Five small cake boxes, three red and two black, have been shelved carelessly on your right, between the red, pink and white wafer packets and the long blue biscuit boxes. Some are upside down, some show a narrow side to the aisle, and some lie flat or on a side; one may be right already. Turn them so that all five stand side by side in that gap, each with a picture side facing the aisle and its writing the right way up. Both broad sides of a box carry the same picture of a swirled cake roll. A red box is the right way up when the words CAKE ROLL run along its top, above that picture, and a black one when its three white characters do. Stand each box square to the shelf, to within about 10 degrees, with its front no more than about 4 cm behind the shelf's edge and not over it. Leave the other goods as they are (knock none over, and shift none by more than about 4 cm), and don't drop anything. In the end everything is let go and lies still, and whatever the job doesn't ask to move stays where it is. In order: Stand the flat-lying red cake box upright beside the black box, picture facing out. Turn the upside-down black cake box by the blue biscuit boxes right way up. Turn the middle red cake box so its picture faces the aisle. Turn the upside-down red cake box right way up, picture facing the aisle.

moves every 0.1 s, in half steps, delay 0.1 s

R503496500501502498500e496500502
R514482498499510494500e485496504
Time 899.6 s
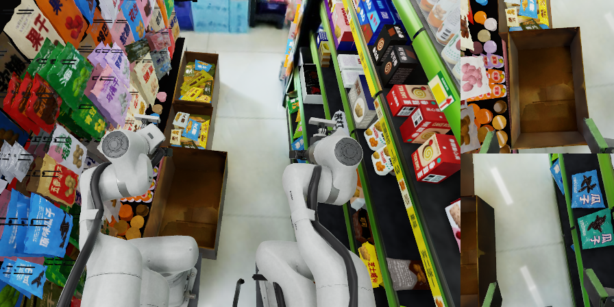C558 R573711383501587549600502494088e550669234 L433714388502588547600500496087e447669239

R530460497500520487500e467494508
R541438496499528482500e448488516
R546424495500536477500e435484523
R546410492499544474500e426482532
R541396489501552468500e420484540
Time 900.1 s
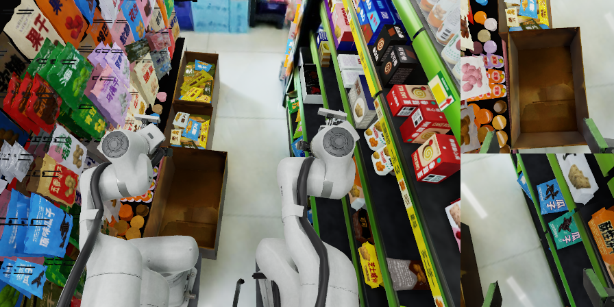C558 R583695382528584546594487467088e540668238 L433714388502588547600500496087e447669239

R531386488505556466500e417484547
R519380492509556464500e415486556
R506378495512556464500e416486565
R492378501516558462500e419488574
R477384508519556462500e424490581
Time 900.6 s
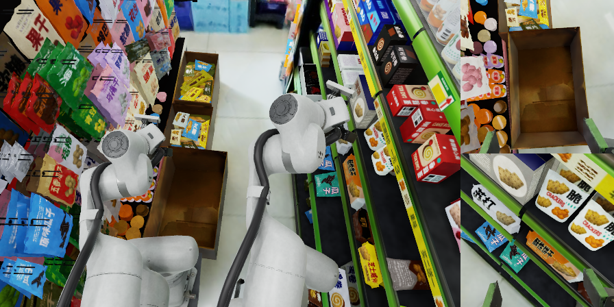C558 R587663380573563528557468424088e519665251 L433714388502588547600500496087e447669239

R464392515522550461500e433492582
R453400522526546462500e443496582
R447412530528540463500e453496582
R445426533528534466500e460498580
R448438536528528469500e469498574
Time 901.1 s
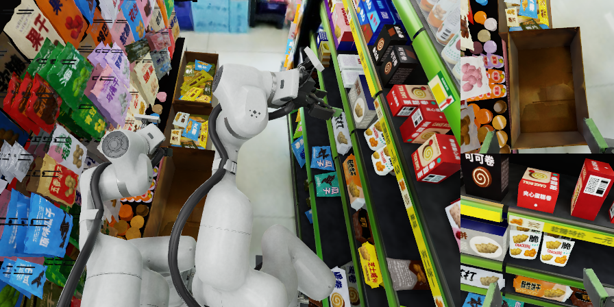C558 R574638386596529505512479403088e505665271 L433714388502588547600500496087e447669239

R451450535526522472500e478500566
R455462533522516477500e485498556
R464472528519512482500e491498546
R474482521514508488500e495498534
R486490512509504494500e499498522
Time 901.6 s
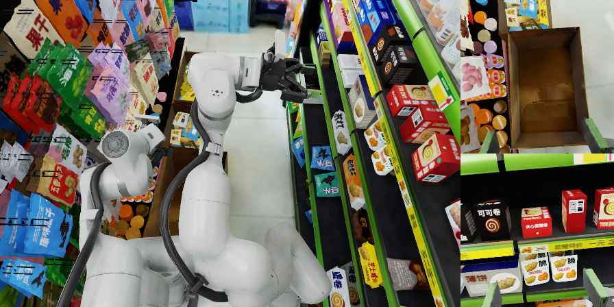C558 R563629393600509496496499400088e499665284 L433714388502588547600500496087e447669239

R496494505e501498508
hold
hold
hold
hold
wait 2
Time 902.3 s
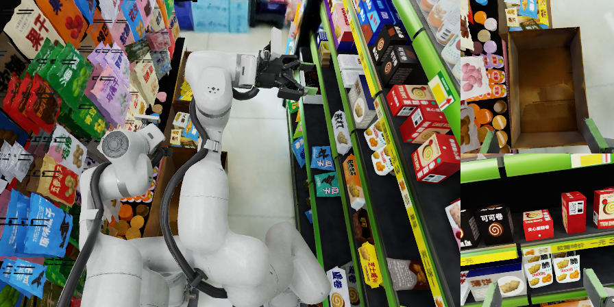C558 R563628394600509495495500400088e500664285 L433714388502588547600500496087e447669239

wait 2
R530506497500500503500
R559512495501500506500
R578514496500498507500
R550508497
R544508495499498504500
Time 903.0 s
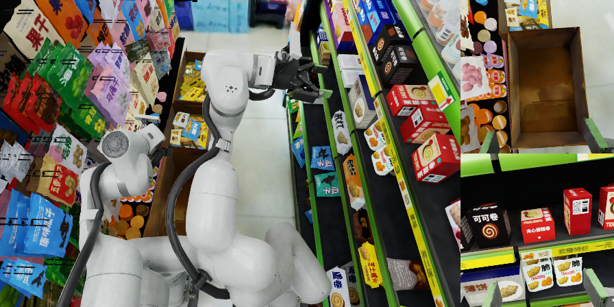C558 R576630393599513495495499400088e503662284 L433714388502588547600500496087e447669239

R555510494501500506500
R576512495501498508500
R551508499
R542508494499498504500
R552510491501500506500
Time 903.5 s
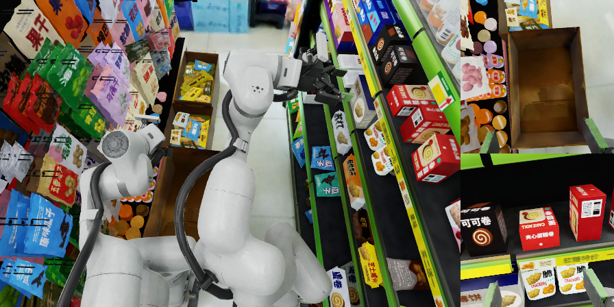C558 R588633392598518496496499400088e506659283 L433714388502588547600500496087e447669239

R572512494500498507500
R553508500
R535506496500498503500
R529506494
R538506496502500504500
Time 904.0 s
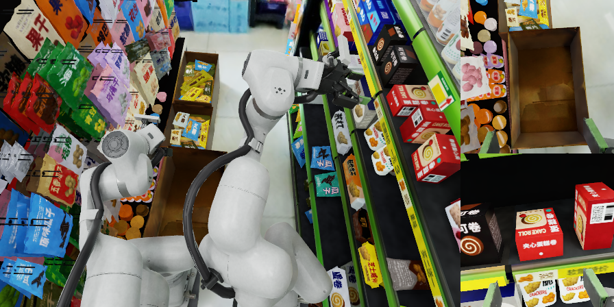C558 R602636390597523496496499400088e509657282 L433714388502588547600500496087e447669239

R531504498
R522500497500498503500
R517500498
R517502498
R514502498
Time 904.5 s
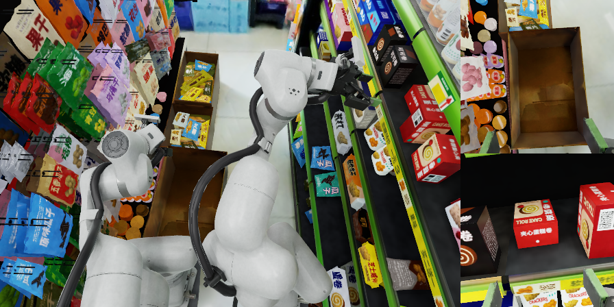C558 R607636390597524496496499400088e511656283 L433714388502588547600500496087e447669239

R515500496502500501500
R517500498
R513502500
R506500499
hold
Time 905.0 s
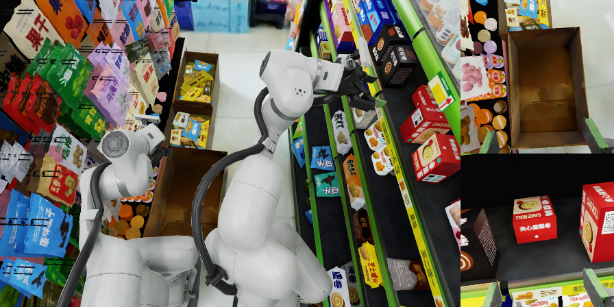C558 R610637390597525496496500400088e512656283 L433714388502588547600500496087e447669239

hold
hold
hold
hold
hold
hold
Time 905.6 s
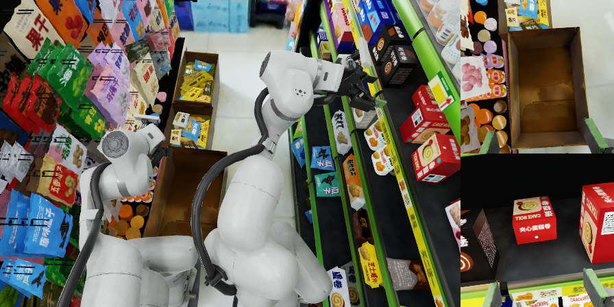C558 R610637390597525497496500400088e513655282 L433714388502588547600500496087e447669239

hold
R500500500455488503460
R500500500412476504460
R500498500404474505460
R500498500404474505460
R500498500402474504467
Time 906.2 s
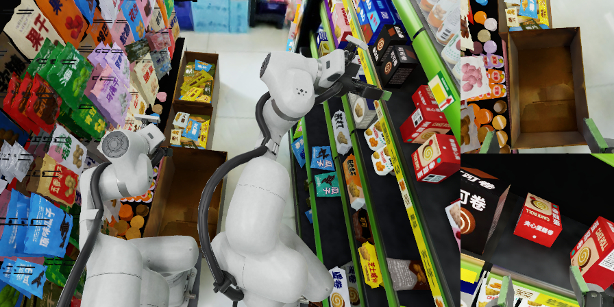C558 R610637390597525497515435425054e517653280 L433714388502588547600500496087e447669239

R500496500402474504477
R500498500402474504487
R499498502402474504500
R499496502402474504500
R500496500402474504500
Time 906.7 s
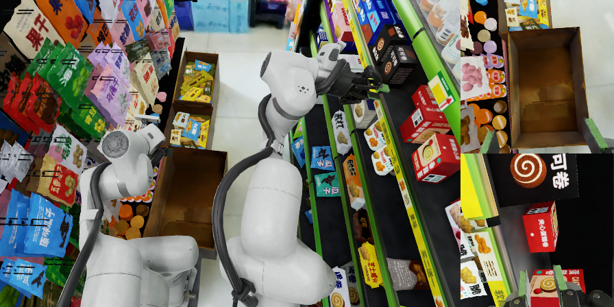C558 R610637390597526497526404514030e524650278 L433714388502588547600500496087e447669239

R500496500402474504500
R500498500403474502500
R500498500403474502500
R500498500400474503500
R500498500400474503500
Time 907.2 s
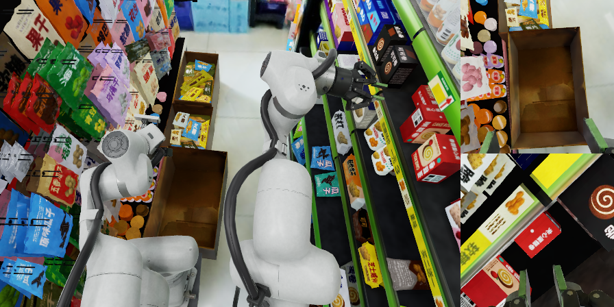C558 R610636390597526497513459590030e530648277 L433714388502588547600500496087e447669239

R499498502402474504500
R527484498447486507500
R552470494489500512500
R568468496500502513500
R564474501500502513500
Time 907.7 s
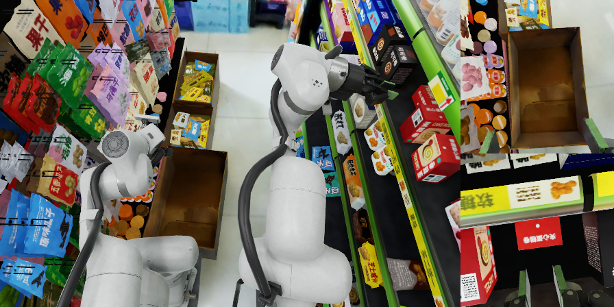C558 R619632389595532496504500600030e535646278 L433714388502588547600500496087e447669239

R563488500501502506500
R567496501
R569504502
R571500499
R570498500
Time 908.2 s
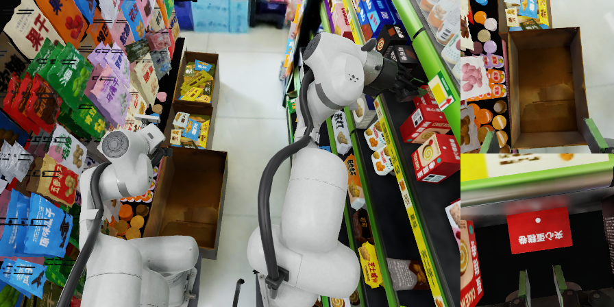C558 R639631388594534495505500600030e539645282 L433714388502588547600500496087e447669239

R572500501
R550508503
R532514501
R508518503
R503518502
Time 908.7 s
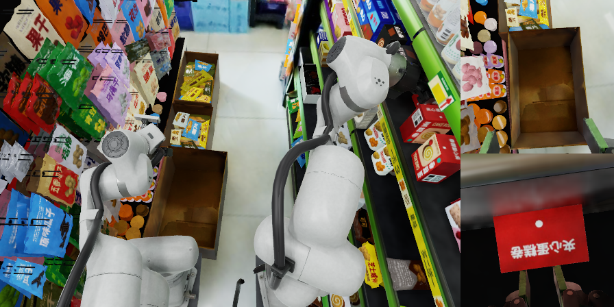C558 R648634388594535495505500600030e541644284 L433714388502588547600500496087e447669239

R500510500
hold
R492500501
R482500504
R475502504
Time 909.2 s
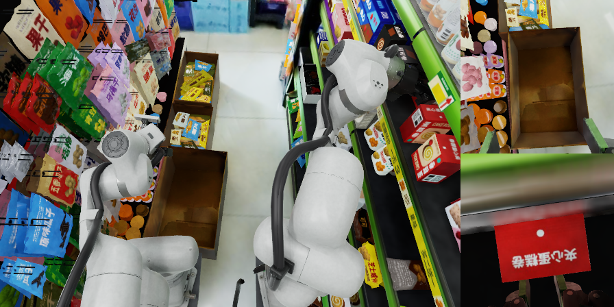C558 R647634388594534496505500600030e541644283 L433714388502588547600500496087e447669239

R474502501
R478502503
R478502503
R478502503
R476502502
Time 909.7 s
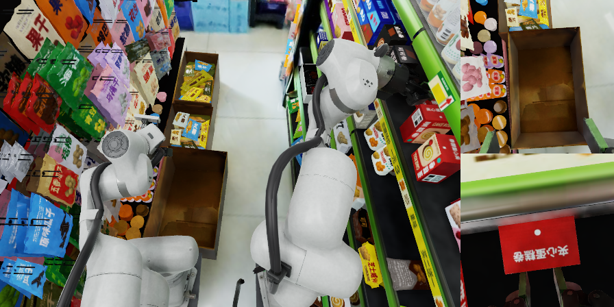C558 R641634388594534496505500600030e540645282 L433714388502588547600500496087e447669239

R476502502
R476502502
R478502503
R478502503
R476502502
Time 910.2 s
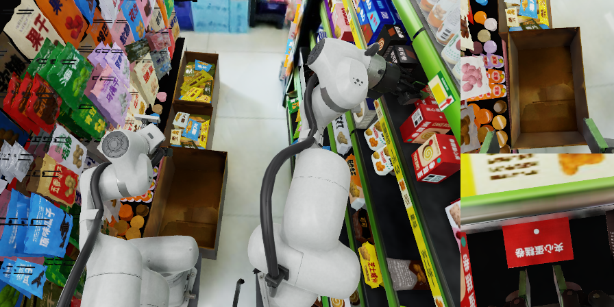C558 R635634389594534496505500600030e538645281 L433714388502588547600500496087e447669239

R476502502
R476502502
R478502503
R476502502
R476502502
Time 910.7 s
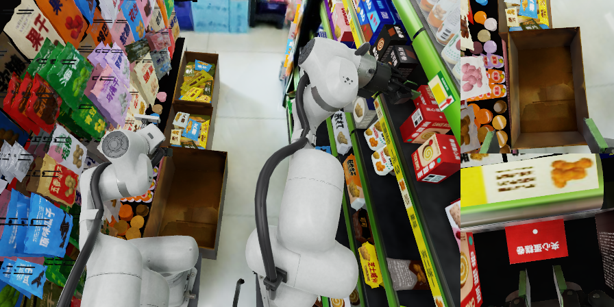C558 R630635390594534496505500600030e537645281 L433714388502588547600500496087e447669239

R486492502
R496482499
R500478500
R500480503
R500490503
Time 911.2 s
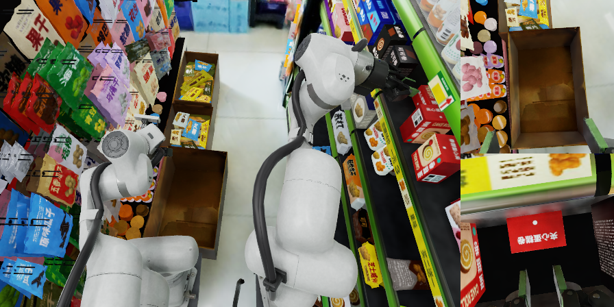C558 R628631389594534496505500600030e537645281 L433714388502588547600500496087e447669239

R500496503
R472502504
R451502505
R443500502
R471500498
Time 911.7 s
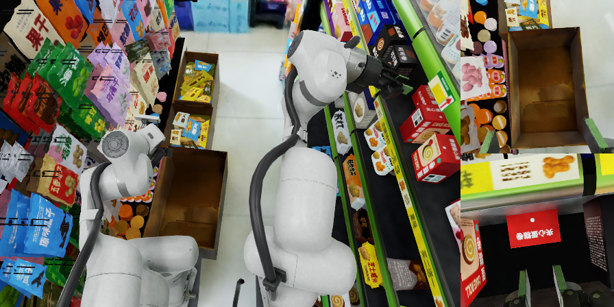C558 R621630390594534496505500600030e536645281 L433714388502588547600500496087e447669239

R482500501499500502540
R478502503499500502540
R470500503500500500540
R477500500500502500540
R483502500500502500535
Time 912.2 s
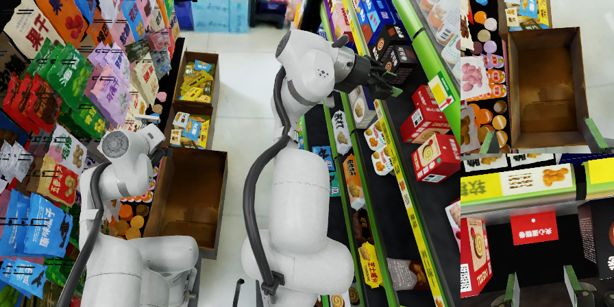C558 R616630390594534496504500600062e535646281 L433714388502588547600500496087e447669239

R484502501500500500525
R483500502500500500515
R484500501500500500506
R484502501
R492502501
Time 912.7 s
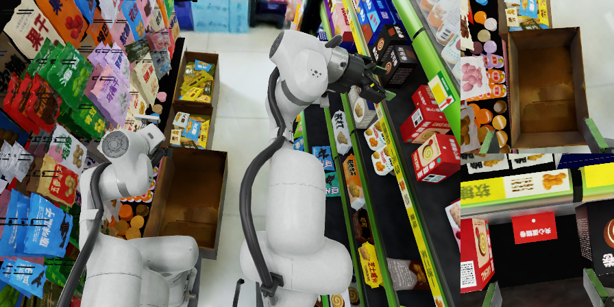C558 R612630391594534496504500600088e535646281 L433714388502588547600500496087e447669239

hold
hold
hold
R527508498502502501460
R554516495500502503460
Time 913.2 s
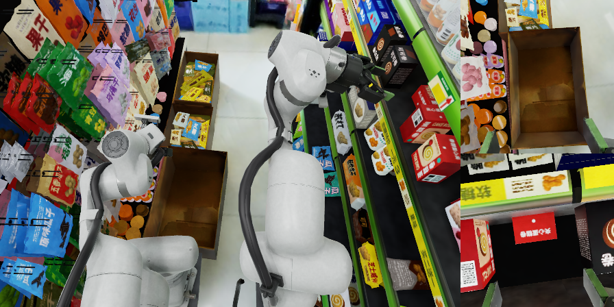C558 R613631390594534496505500600085e535646280 L433714388502588547600500496087e447669239

R572516497500500500460
R568510499498498499460
R564504498498498499467
R568500496500500500477
R570498500501500498487
